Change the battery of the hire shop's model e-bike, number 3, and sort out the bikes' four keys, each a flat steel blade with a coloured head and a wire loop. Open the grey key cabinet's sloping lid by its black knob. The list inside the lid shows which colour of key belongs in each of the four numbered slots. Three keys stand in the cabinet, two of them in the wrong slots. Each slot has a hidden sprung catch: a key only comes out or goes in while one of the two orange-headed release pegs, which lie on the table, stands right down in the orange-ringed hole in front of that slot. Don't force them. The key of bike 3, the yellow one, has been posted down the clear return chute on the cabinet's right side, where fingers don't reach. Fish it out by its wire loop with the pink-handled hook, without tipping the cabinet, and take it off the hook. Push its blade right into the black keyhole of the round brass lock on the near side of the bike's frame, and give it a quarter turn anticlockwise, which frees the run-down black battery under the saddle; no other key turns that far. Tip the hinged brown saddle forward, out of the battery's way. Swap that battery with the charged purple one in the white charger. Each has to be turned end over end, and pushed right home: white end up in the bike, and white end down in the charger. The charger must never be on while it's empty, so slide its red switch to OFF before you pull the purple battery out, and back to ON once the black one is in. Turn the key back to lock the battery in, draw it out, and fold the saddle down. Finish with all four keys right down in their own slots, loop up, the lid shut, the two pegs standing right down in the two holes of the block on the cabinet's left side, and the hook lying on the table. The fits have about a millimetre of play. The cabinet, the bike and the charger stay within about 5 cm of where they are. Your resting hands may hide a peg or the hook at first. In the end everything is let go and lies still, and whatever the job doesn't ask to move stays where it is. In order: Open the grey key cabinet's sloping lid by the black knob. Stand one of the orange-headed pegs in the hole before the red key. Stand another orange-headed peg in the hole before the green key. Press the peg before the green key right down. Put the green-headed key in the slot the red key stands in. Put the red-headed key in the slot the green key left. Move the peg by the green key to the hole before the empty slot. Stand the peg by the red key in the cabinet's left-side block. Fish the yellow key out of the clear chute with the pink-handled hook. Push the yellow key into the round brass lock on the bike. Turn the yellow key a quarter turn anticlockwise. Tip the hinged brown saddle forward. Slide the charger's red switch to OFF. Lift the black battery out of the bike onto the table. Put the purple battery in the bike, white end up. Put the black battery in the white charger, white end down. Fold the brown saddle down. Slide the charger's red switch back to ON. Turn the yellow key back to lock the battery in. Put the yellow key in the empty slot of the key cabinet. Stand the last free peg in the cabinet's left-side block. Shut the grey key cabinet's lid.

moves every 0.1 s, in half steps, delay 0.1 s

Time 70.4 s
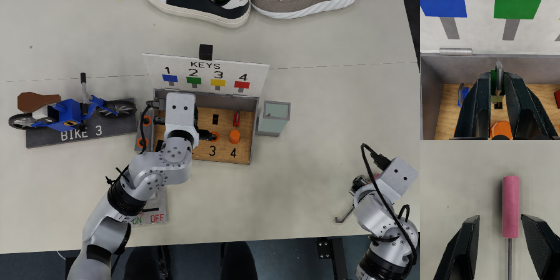C574 R585701282533585541575503434039e564672226 L491682321508553584600498491012e456670256

R513506485494504502500 L518508501
R509502488 L514504499
R506500490 L512500497
R504500492 L512498497
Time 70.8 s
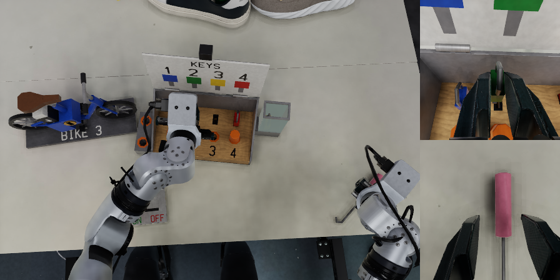C574 R586702281533586539574502433039e565671226 L492684322507553585600498493012e457670256

R506500494 L512496497
R506500494 L514496497
R504500494 L510496497
R502500496 L506496498
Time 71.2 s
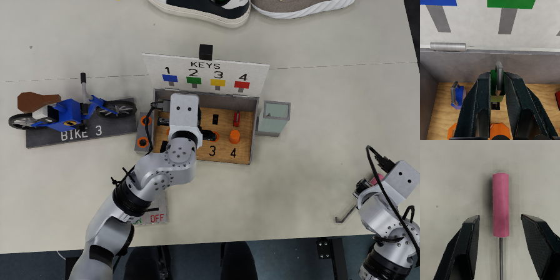C574 R587702280533586538574501432039e565671226 L493685321508553585600498492012e457671256

L504496500
hold
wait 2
L500504498498498500490
L500510496
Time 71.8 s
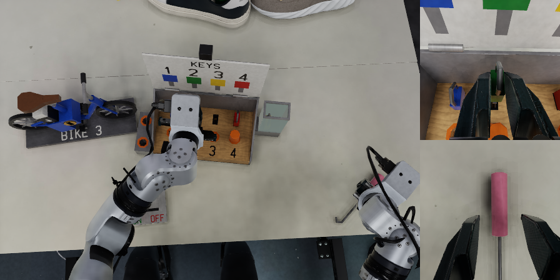C574 R587701280533586538574501432039e565671226 L493684321508552585600498491012e457671256

L500514496
L496518496
L496518498
L498520498
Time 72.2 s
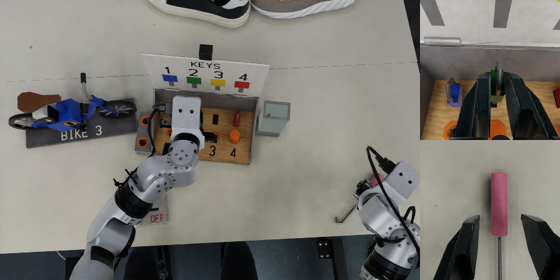C574 R587701280533586538574501432039e565671226 L494686321508553585600498492012e457671255

L498516500
L496518500
L498520500
L498518500
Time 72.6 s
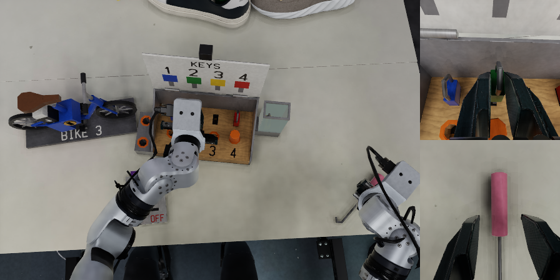C574 R587701280533586538574501432039e565671226 L494688321508552585600498492012e457672255

L498516498
L498514496
L500510496
L500506498
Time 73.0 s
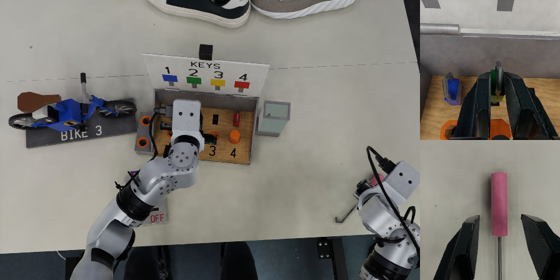C574 R587701280533586538574501432039e565671226 L493689321507552585600498493012e457673254

L500506498
L500506498
L500506498
L500504498
L500504498
L500504498
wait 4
L500522500
L500542500
L500534502
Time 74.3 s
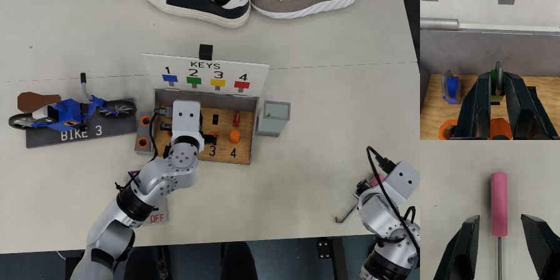C574 R587701280533586538574501432039e565671226 L493691321507553585600498493012e457673254

L500514502
L500506500500500502519
L500506500500500502519
L498504500500500502515
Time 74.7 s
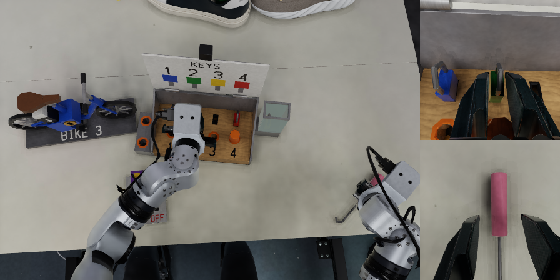C574 R587701280533586538574501432039e565671226 L494695320508553584600498492021e457674253

L498492504
L500490506
L500490504
L500492504
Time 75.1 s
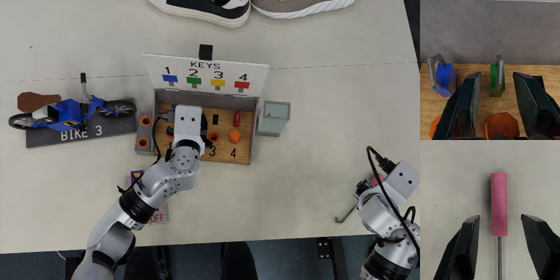C574 R587701280533586538574501432039e565671226 L494696320508554584600499492029e457675252

L496472470
L493452436
L498466428498502500512
L501484448496502502512
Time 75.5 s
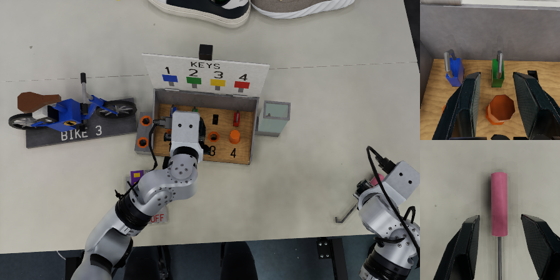C574 R587701280533586538574501432039e565671226 L493691314507552585600499493032e456677251

L500502466496502502507
L499508472494502502500
L501508476494502502500
L501508478494502502500
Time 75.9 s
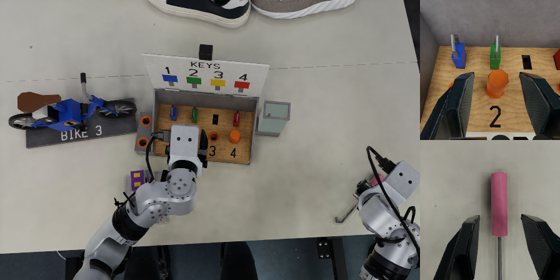C574 R587701280533586538574501432039e565671226 L492690308506554584600500492041e455679248

L501510478
L503510478496502502500
L503508482
L505508488
